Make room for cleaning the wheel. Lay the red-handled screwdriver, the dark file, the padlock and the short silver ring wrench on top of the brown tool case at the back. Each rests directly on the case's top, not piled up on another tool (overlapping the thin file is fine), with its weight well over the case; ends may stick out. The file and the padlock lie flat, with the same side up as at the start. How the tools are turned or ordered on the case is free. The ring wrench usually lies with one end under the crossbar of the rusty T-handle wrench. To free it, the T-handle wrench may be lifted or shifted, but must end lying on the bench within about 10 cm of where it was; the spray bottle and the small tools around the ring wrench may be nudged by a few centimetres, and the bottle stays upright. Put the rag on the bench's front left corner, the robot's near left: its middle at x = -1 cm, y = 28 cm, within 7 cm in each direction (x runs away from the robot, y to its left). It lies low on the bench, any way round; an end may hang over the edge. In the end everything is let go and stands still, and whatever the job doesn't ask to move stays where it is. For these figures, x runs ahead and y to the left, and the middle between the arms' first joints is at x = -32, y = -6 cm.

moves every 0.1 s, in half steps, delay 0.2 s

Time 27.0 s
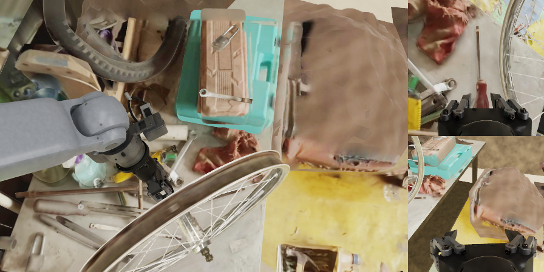C567 R588698263491561579599496514090e564654118 L488718303538589474529462412037e398599279

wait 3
L501514494
L507526489502500498500
L510534483
L511534480e535486517
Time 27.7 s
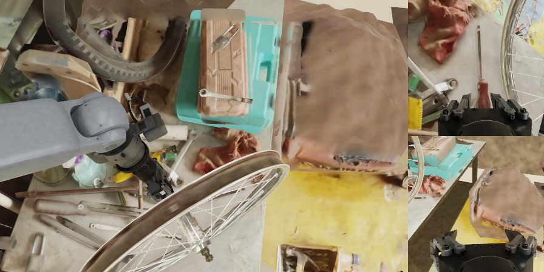C567 R588698263491561579599496514090e564654118 L488720303538589475529463412037e399598279

L514530486e545476522
L505528493
L502520500
L502512500e528486510
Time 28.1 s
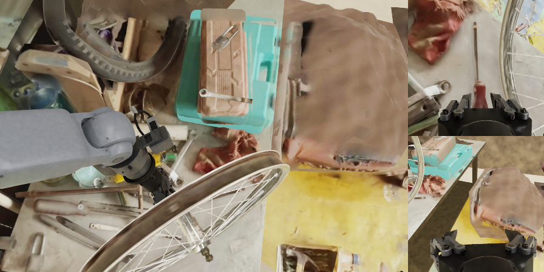C567 R588698263491561579599496514090e564654118 L491725299539588474528462412037e403598281

L500506500500500500463e523482509
L495502505500500502463
L497502505500500500474
L499502504500500500474
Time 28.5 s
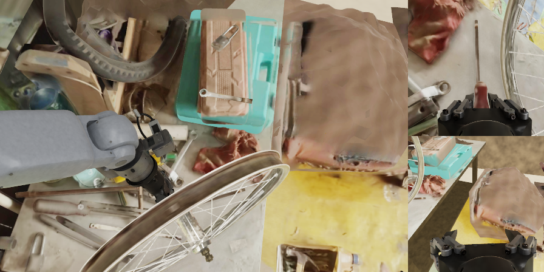C567 R588698263491561579599496514090e564654118 L491727299539588474528462412027e407596283

L498502502500500502474
L495490507
L492480513
L489462524
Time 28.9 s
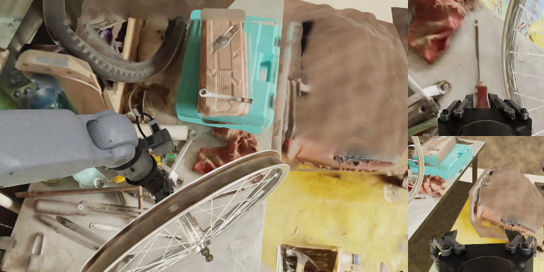C567 R588698263491561579599496514090e564654118 L491727299538589474528462412027e407595283

L486452530e514446496
L484442543e519436493
L480438547
L482444545
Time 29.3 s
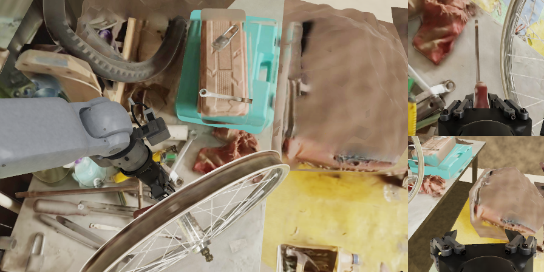C567 R588698263491561579599496514090e564654118 L489719303539588473528461412027e408590282

L485454538
L491474523e516470496
L496490513e516478500
hold
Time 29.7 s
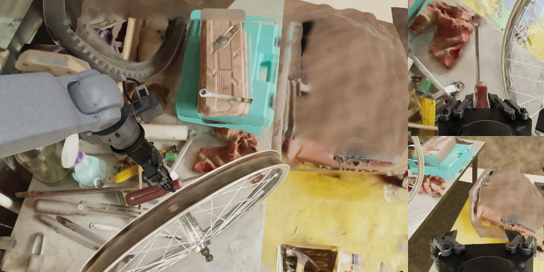C567 R588698263491561579599496514090e564654118 L486709310539588474529462412027e409582281

hold
hold
hold
hold
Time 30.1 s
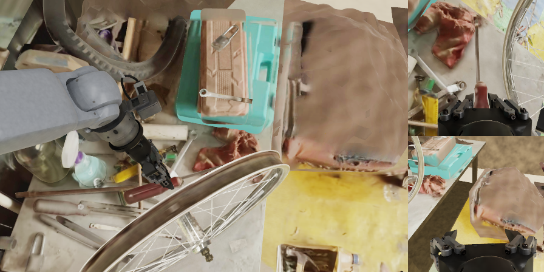C567 R588698263491561579599496514090e564654118 L486709311538589474529462412027e411579281

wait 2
L502482516502502500490
L502466532504504499490
L515452565514508500490
L527448581521510503490e553460503
L543446597527514502490e572462506
L547450607529516504490
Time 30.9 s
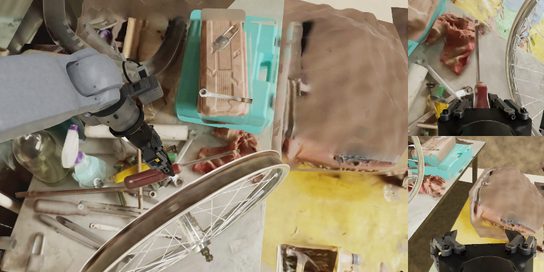C567 R588698263491561579599496514090e564654118 L489701321537590479524469408027e416576281

L546460613527514506490
L552460614527514504490
L554466616527514502490
L552472616527512502490
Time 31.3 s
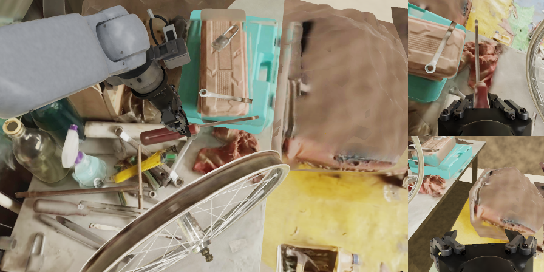C567 R588698263491561579599496514090e564654118 L497693339533594491515485402027e428572283

L556478617529510502490e553544521
L558480615529508502490e551556521
L561490611526506500490
L563498610526508500490
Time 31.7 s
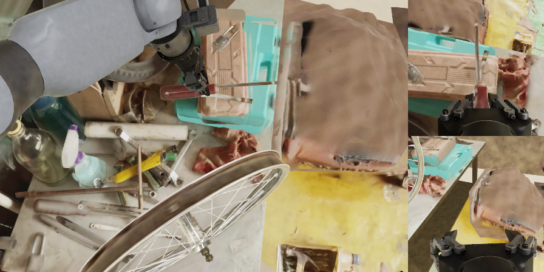C567 R588698263491561579599496514090e564654118 L510687365530595509506507400027e443580286

L548524586522506499490
L531544566518502500490e538582511
L509550535508498501490e513566508
L512542511
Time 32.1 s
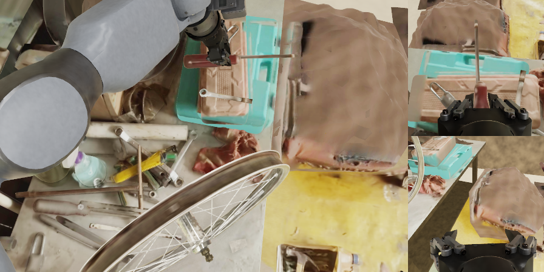C567 R588698263491561579599496514090e564654118 L520688381531593521501522402027e453590288

L503524504
L498514502
L498506502500500500514
L498506500500500500514
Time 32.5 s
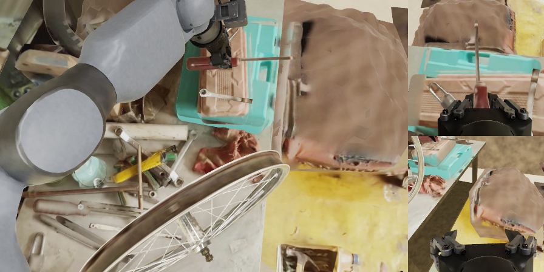C567 R588698263491561579599496514090e564654118 L521695384531592523502523403027e455599290

L498506500500500500512
L498506498500500502505
L498506498
L498506498
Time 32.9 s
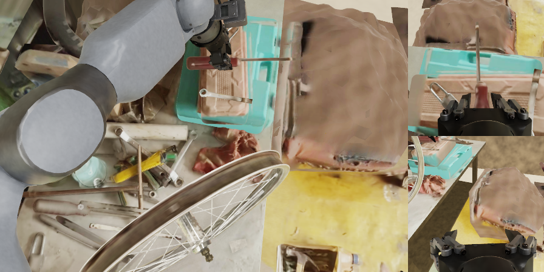C567 R588698263491561579599496514090e564654118 L521695384531592523502524403039e455599290

L498506498
L498506498
L498504498
L498504498
L498504498e492508501
L498504500
L501504496
L500506498
L498504500
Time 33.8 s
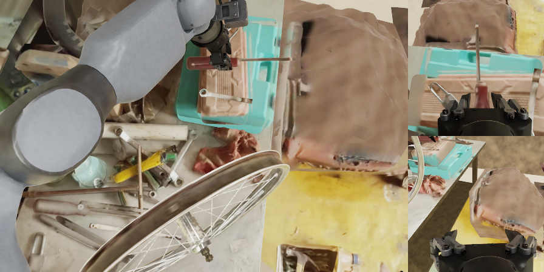C567 R588698263491561579599496514090e564654118 L521695384531592523501524403040e454600290

L498504500
hold
hold
hold
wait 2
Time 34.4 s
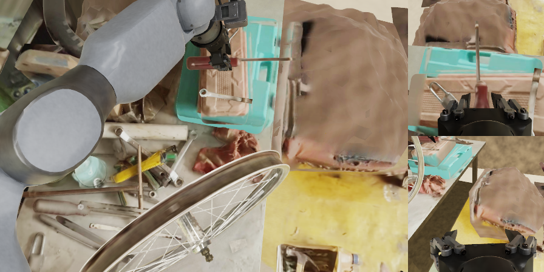C567 R588698263491561579599496514090e564654118 L521696384531592523502524403040e454600290

hold
L491480493
L484460486
L463450465499500504500
L449458440493502509500
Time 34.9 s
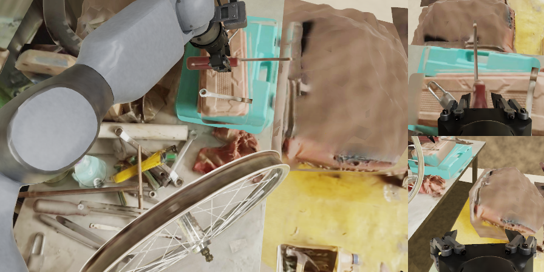C567 R588698263491561579599496514090e564654118 L519693383530593523502523403040e450596289

L435480410490504515500e419432487
L423496397490502517500e419438481
L428508387488504516500
L426514387491504519500
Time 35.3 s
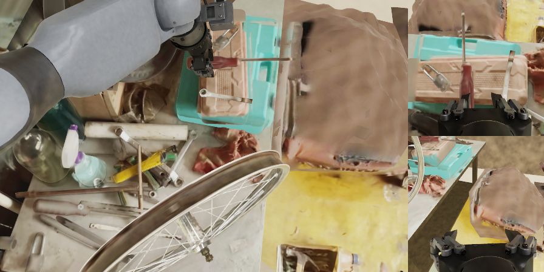C567 R588698263491561579599496514090e564654118 L507688371522596519500520402040e439584288

L422522389493504519500
L422526387492506517500
L420530390494506515500
L423532391496506513500e463450467
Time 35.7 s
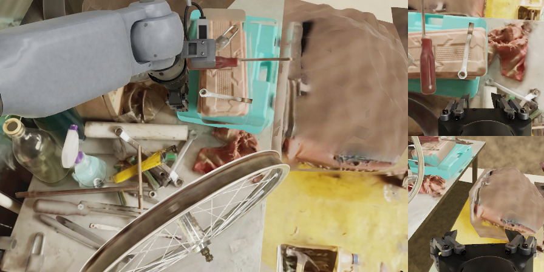C567 R588698263491561579599496514090e564654118 L492691350511599513496514401040e426574283

L423536391497508510495e471450466
L419536392498508512495
L416540390497510508494
L421542392497514505500
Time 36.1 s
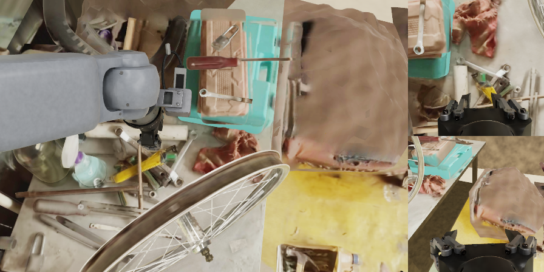C567 R588698263491561579599496514090e564654118 L475698328502599512491512401037e417565276

L419544394492516501495e463472467
L419542394492520499500e469472466
L408542403490524497495
L412546399485526494500
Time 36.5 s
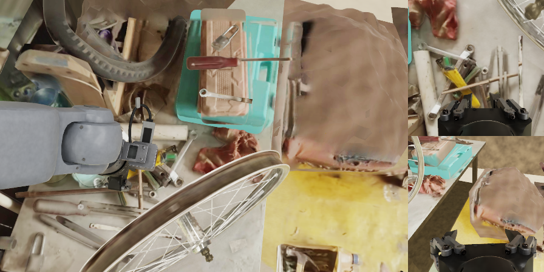C567 R588698263491561579599496514090e564654118 L459706308502600509478509403032e407563270

L415550409485524494500
L422554414485524494500
L441556435487516496500
L457558451492508497500
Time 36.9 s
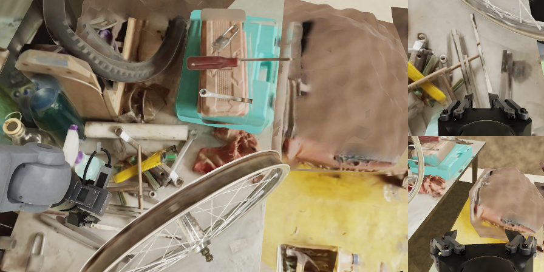C567 R588698263491561579599496514090e564654118 L443716291507600499459502409029e398564266

L481536476e483528506
L490514489e488514500
hold
hold
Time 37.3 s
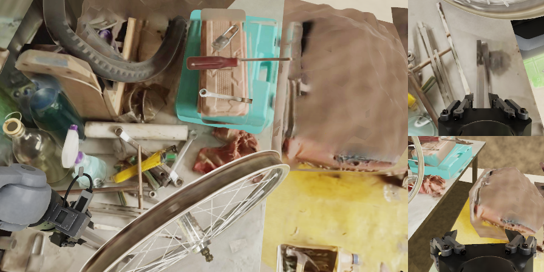C567 R588698263491561579599496514090e564654118 L438724285508600495456499410029e394568266

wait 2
L502512500498500498500
L504526497497500494500
L502532498
L500530498
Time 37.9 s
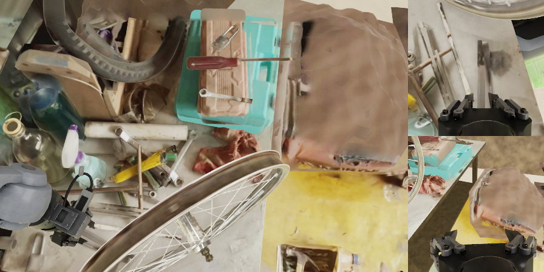C567 R588698263491561579599496514090e564654118 L438726285510599494455499411029e394570267

L502518500
L500510500
L500504502
L500504500
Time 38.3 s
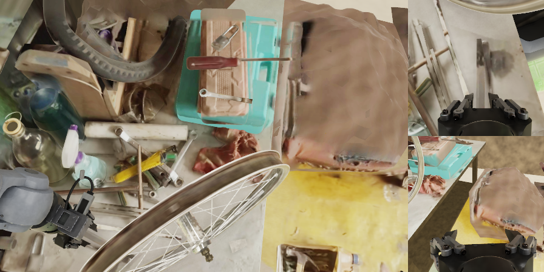C567 R588698263491561579599496514090e564654118 L438730284511599494456499410029e394573268

L502504500
L500504500
L500504500500500500471
L500504500500500500471
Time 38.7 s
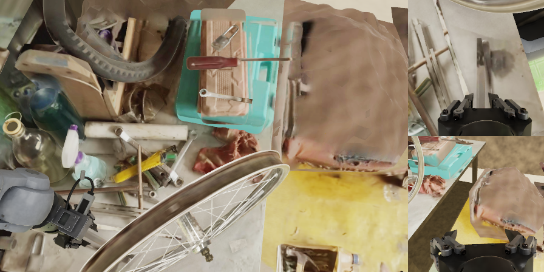C567 R588698263491561579599496514090e564654118 L438730284511599494456499410029e394574269

L501500504500500500481
L500500502500500500484
L500500502500500500484
L500500502500500500484
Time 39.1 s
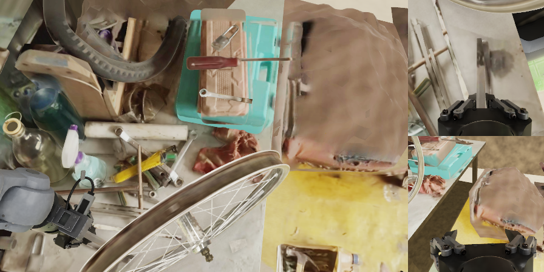C567 R588698263491561579599496514090e564654118 L438730284511599493456499410017e394573269

L501488504
L501476506
L504458518
L505448524e488470473
L507448535e491474477
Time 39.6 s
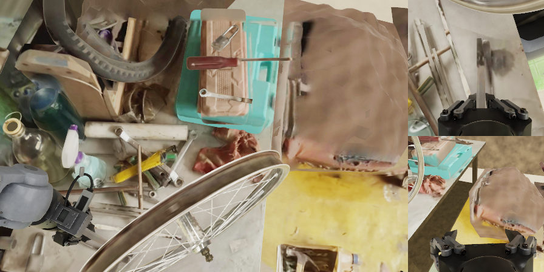C567 R588698263491561579599496514090e564654118 L438726286510599493456498410017e394571267

L510456541
L506474529
L502490514
hold
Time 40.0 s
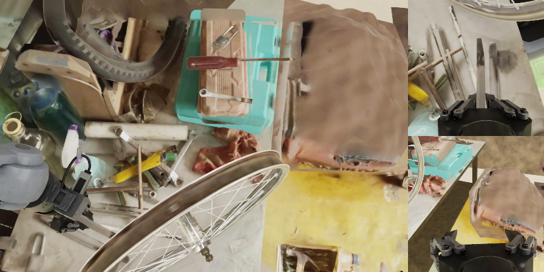C567 R588698263491561579599496514090e564654118 L439718292511599493456499410017e393567264

hold
L516484514502496500490
L530470528502492500490
L564460540504484499490
L589458542504476501490
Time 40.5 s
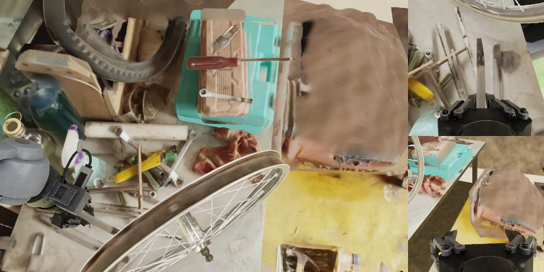C567 R588698263491561579599496514090e564654118 L441717293511599493458499409017e394566264

L609456548504476499490
L614460555502476500490e549506536
L607460572500482500490e560508540
L602460583500488500490
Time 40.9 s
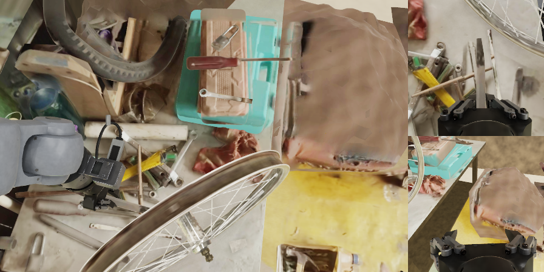C567 R588698263491561579599496514090e564654118 L458708302511599497474500403017e402564268

L588462601502490500490
L583464606500494498490
L574466613
L574466617502496498490
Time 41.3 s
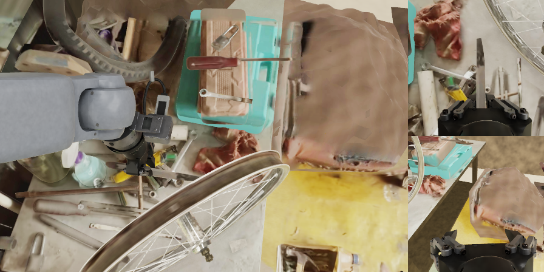C567 R588698263491561579599496514090e564654118 L479700320511599496483498401017e417566277

L574468617503496495490
L574468617505496495490
L576472615507494495490
L580474614509492493490e566562527
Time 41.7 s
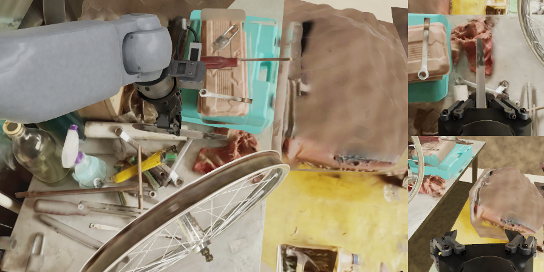C567 R588698263491561579599496514090e564654118 L493694341513599497485499401017e433573283

L581482608513490492490e564572526
L583490606513488492490
L572510581511490494490
L558528567512492496490
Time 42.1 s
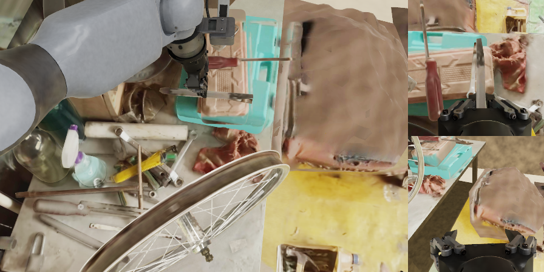C567 R588698263491561579599496514090e564654118 L509690362517598505491506401017e446584287

L527538539506494497490
L510538517e509548507
L497526506e491532505
L504514499
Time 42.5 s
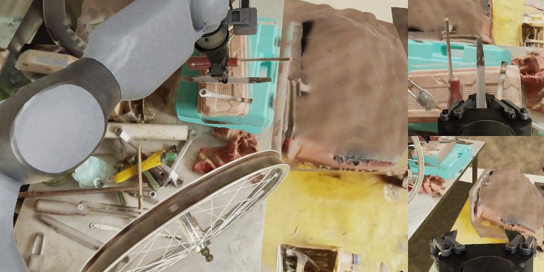C567 R588698263491561579599496514090e564654118 L517696371518598510494512401017e456595289

L502504500500500500514
L500502500500500500511
L500502500500500500509
hold
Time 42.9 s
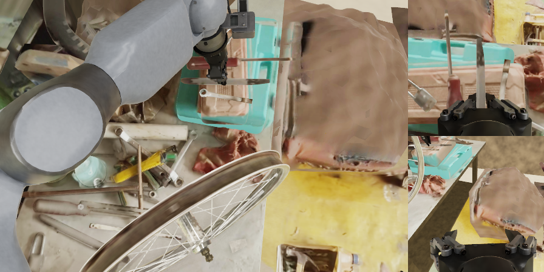C567 R588698263491561579599496514090e564654118 L517698371519598510495511401025e455598289

hold
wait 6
L495476495
L490452489500496500500
L492446471497482496500
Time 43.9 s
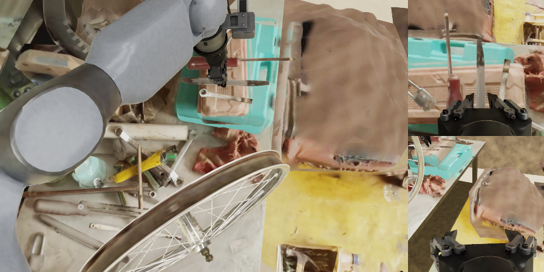C567 R588698263491561579599496514090e564654118 L517697370518598509495511401026e453596289

L497460450493470491500
L502484439491470491500
L505494447491472493500
L508498453493476495500
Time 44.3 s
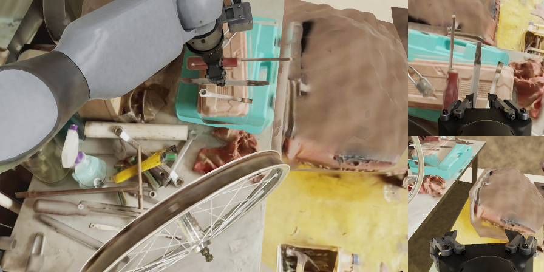C567 R588698263491561579599496514090e564654118 L515690366520597511511509401026e446588289

L505500461495478495500
L494504469496480501507
L494508469496480501507e522452483
L498508468496478501509
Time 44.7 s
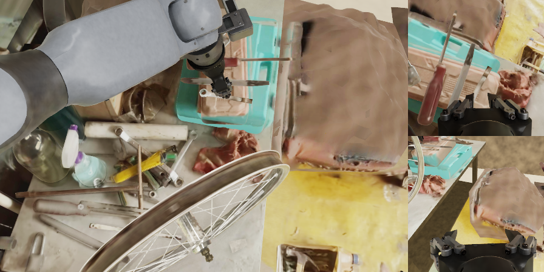C567 R588698263491561579599496514090e564654118 L517689357524597510532502405028e443580286

L496508468496474501506
L499512464496472499508
L501514462496472499506
L503518459494468499509
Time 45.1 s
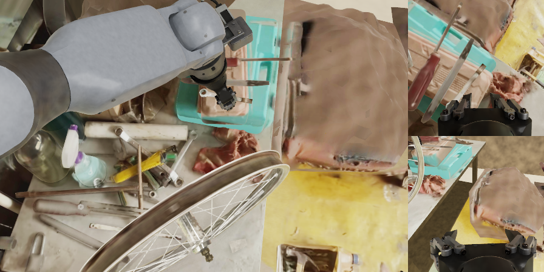C567 R588698263491561579599496514090e564654118 L518691351523596512549499413037e446573284

L503518461494466501507
L509522460492466503510
L513524462492466501508
L516526466492466501511
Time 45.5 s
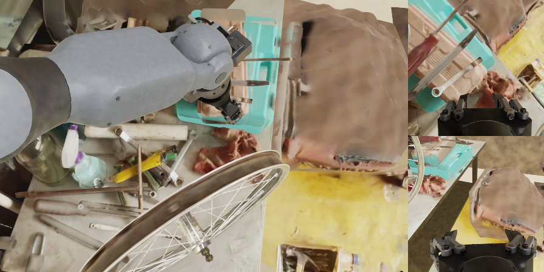C567 R588698263491561579599496514090e564654118 L519695344520597514570496429047e448571283

L512530466492466503508
L512530472492470503510e494542517
L509530477492474503506e450584535
L515530478490474499509
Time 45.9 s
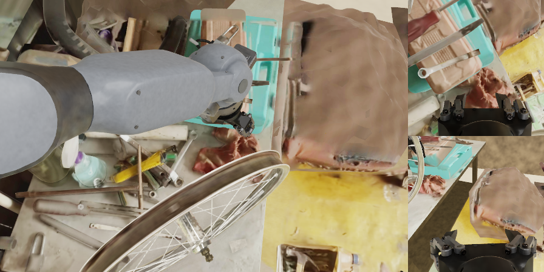C567 R588698263491561579599496514090e564654118 L521699339515598514585495447059e449576284

L523528477490476497507
L525534478490476497505e463632523
L522542481488474498500e480626513
L520554483490478497500
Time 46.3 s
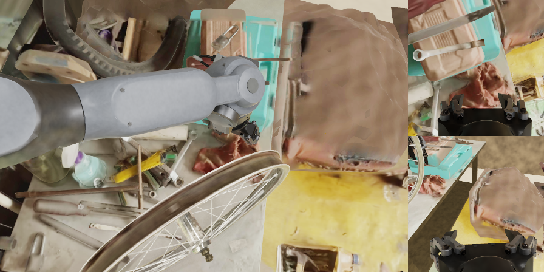C567 R588698263491561579599496514090e564654118 L522705336511599512592495461067e442592289

L517560490492482497500
L507538493496492501500e508548499
L502514498e498530498
L504498499
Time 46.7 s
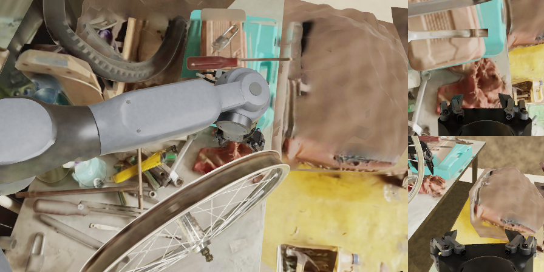C567 R588698263491561579599496514090e564654118 L525715334510599508596492475067e441609291

hold
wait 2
L500516500
L502534500
L502544498e503548495
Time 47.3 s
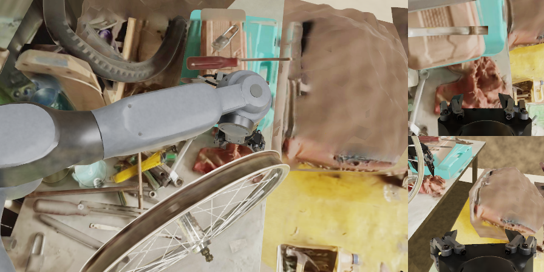C567 R588698263491561579599496514090e564654118 L526716334510599508597492475067e442614291

L504544497498498500500e503550494
L505528495
L504516497
L502512498
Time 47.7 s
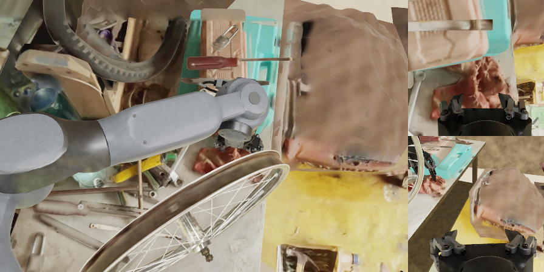C567 R588698263491561579599496514090e564654118 L526723334510599507597492476067e442619290

L502512498
L501514496
L501514496
L499512494500502500494
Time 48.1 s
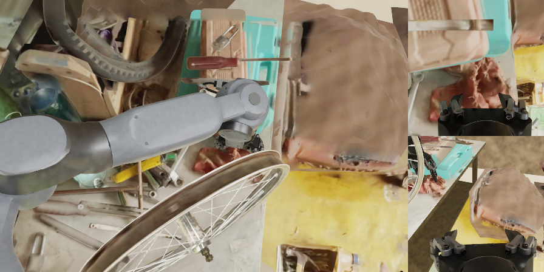C567 R588698263491561579599496514090e564654118 L526724335510599507597492476068e443620290

L499512494500502500494
L499510492498500500488
L501510492498500500488
L501510490498500500488
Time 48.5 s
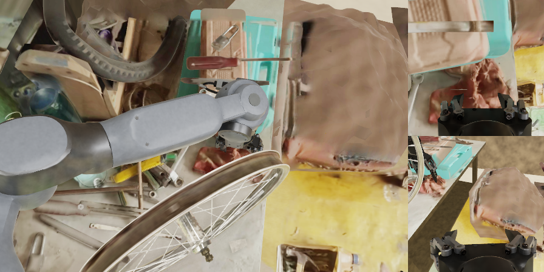C567 R588698263491561579599496514090e564654118 L526724335510599508597492476063e443621290

L503510490498502498488
L504510487498502498488
L504510487498500500488
L502510488498500500488
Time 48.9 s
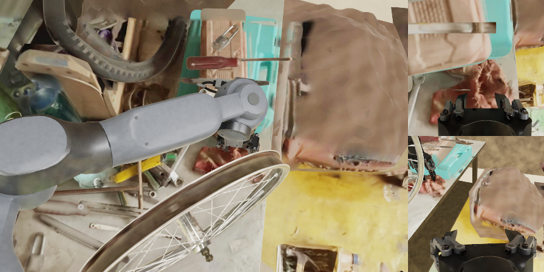C567 R588698263491561579599496514090e564654118 L526724336511599508597492476050e443621290

L500510488498502500488
L498510488498502500488
L497510490498502502488
L497512490496500503494
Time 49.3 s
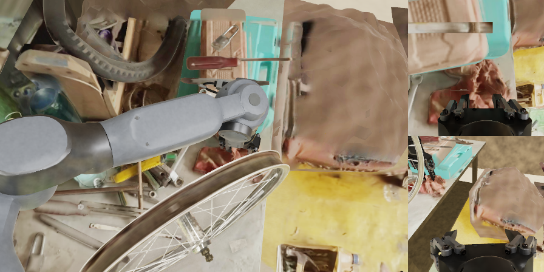C567 R588698263491561579599496514090e564654118 L527724335511599508597491476040e443621290

L497512490496500503494
L494496489498500500494
L490480487498500500504
L482460484
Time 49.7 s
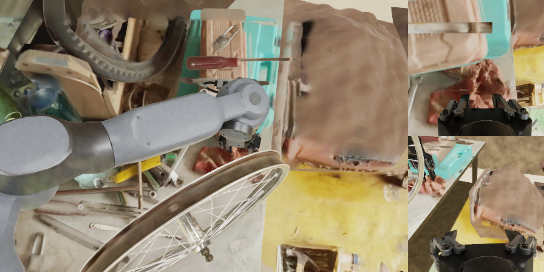C567 R588698263491561579599496514090e564654118 L527724335511599508597491476040e443620290

L478442487e458482502
L470436484e445478499
L467438476
L462440473
